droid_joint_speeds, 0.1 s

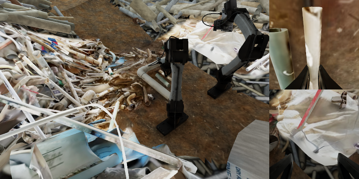R joints -33 62 75 -59 8 8, 228 -409 306, 50 -50 -71, -71 -71 0, 71. L joints -40 127 97 -61 0 -37, 318 -39 31, -1 1 -100, -6 -100 -1, 17. Camera -353 774 859, 57 -44 -69, -61 -79 0

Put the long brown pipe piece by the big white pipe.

[0.00, 0.00, 0.00, 0.00, 0.00, 0.00, 0.26, 0.01, 0.02, 0.05, -0.04, 0.00, 0.01, 1.00]
